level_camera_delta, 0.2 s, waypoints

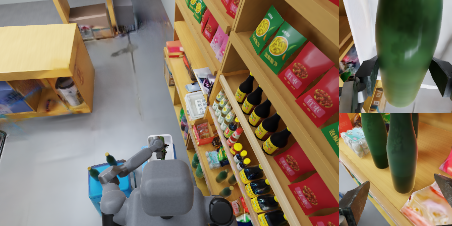R 390 1430 253, 39 49 78, 89 0 -45, 88. L -40 1468 661, 9 93 35, -98 14 -14, 60. Camera 1573, 1 82 57, 100 -2 0

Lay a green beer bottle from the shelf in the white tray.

R504502499500501500500 L508497508502503503482
